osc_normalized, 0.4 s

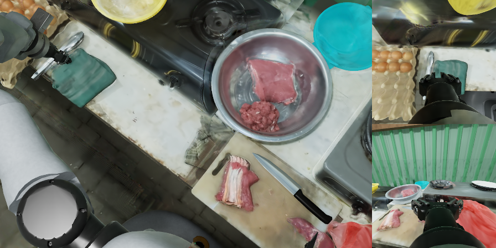R 305 -223 180, 96 14 -25, 15 -99 0, 102. L 299 675 -84, 26 -5 -96, 7 -100 7, 22. Camera 87 39 1244, 20 16 -97, 62 -78 0

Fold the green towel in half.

[0.000, 0.000, 0.000, 0.000, 0.000, 0.000, -1.00, 0.003, 0.024, -0.073, -0.013, 0.006, -0.007, 0.57]
